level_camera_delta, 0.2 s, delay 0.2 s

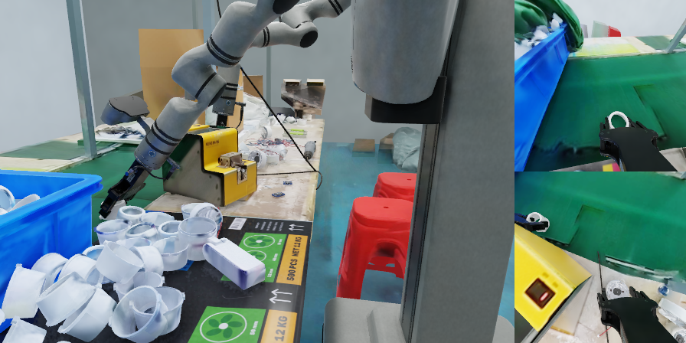R -115 245 974, -17 98 -2, -14 0 99, 62. L -294 269 711, -61 76 20, 30 0 95, 45. Camera 274, 0 26 96, 100 0 0

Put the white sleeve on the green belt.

R500504498500500500477 L500504501500500500518
